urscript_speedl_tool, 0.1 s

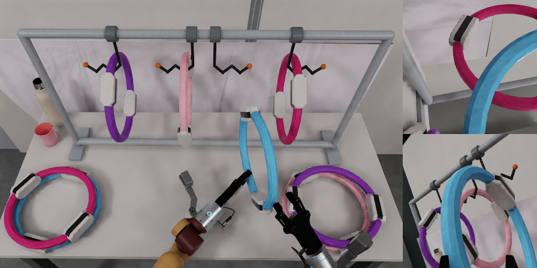R 199 752 373, -51 -41 75, 67 35 65, 55. L 135 883 529, 70 -12 70, 4 -98 -20, 22. Camera 1008, -1 79 62, 100 1 0

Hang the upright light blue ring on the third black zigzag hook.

speedl(in_tool([-0.048, -0.053, -0.059, -0.57, 0.02, -0.81]), a=5) # right
rq_move(53) # right
speedl(in_tool([0.000, 0.000, 0.000, 0.00, 0.00, 0.00]), a=5) # left
rq_move(255) # left
